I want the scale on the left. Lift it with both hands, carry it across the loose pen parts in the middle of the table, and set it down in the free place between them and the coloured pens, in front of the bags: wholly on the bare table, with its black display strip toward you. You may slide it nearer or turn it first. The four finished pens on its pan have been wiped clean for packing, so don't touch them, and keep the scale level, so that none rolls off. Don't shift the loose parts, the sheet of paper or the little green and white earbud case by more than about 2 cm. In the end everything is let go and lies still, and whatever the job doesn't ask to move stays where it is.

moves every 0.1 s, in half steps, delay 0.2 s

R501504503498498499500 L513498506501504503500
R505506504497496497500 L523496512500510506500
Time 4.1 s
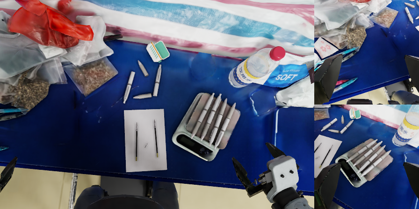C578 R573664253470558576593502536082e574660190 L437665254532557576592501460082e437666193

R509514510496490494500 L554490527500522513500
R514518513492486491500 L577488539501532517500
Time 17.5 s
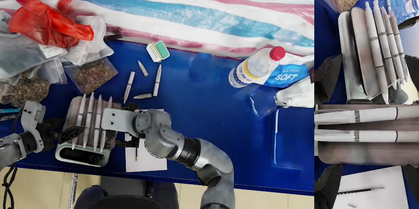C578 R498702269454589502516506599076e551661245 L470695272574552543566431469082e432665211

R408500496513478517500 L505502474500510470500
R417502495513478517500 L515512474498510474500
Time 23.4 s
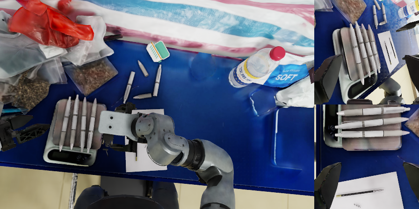C578 R496692267447584506515502599081e552660245 L454682272576549542563429469082e425652212

hold
hold
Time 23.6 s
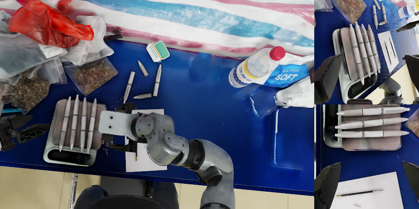C578 R496692267447584506515502599081e552660246 L454682272576549542563429469082e425652212

hold
hold
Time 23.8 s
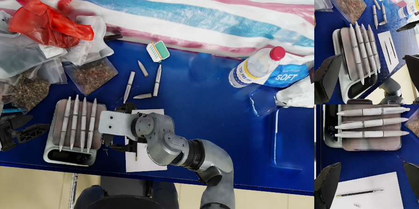C578 R496692267447584506515502599081e552660246 L454682272576549542563429469082e425652212

hold
hold
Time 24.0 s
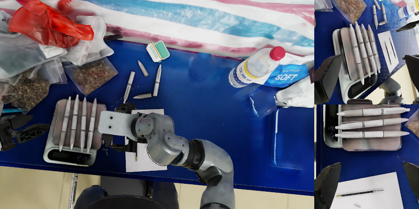C578 R496691267446584506515502599081e552660246 L454682272576549542563429469082e425652212

hold
hold
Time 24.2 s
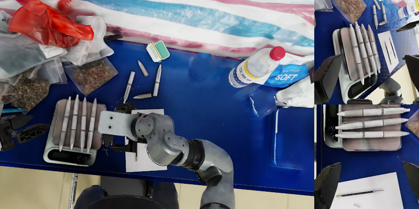C578 R496691267446584506515502599081e552660246 L454682272576549542563429469082e425652212

hold
hold
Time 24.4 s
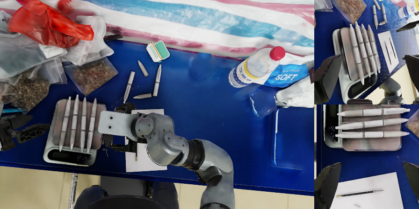C578 R496691267446584506515502599081e552660246 L454682272576549542563429469082e425652212

hold
hold
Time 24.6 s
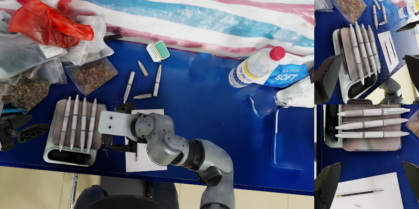C578 R496691267446584506515502599081e552660246 L454682272576549542563429469082e425652212

done
